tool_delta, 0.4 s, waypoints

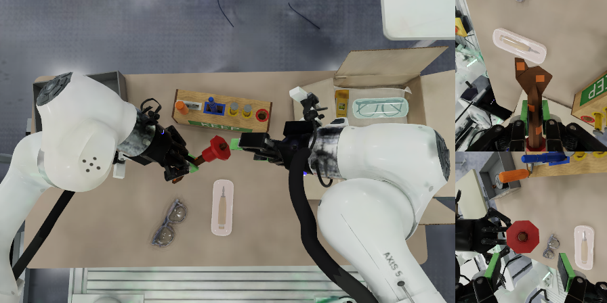R 28 619 74, -73 67 12, 64 74 -21, 76. L -95 701 50, 49 82 -29, -15 40 90, 19. Camera 904, -1 99 11, 100 1 0

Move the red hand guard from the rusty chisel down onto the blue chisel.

R501489561504498497501 L500500500500500500481
